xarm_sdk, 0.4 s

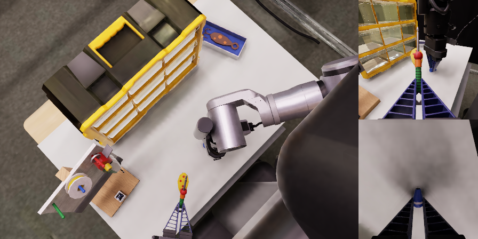R 199 -65 18, -2 1 -100, -87 49 2, 19. L 132 121 137, 61 -79 -11, -79 -61 -5, 11. Camera 178 82 1016, 14 -14 -98, -71 -71 0
right.set_servo_cartesian([198.6, -65.2, 17.8, 178.7, -0.1, -119.2])
right.set_gripper_position(154)
left.set_servo_cartesian([131.9, 121.4, 136.7, -158.2, -83.0, -74.2])
left.set_gripper_position(87)

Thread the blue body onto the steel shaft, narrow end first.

right.set_servo_cartesian([194.1, -65.4, 41.0, 178.3, 0.9, -119.6])
right.set_gripper_position(0)
left.set_servo_cartesian([143.5, 117.5, 153.7, -208.4, -82.9, -23.4])
left.set_gripper_position(0)
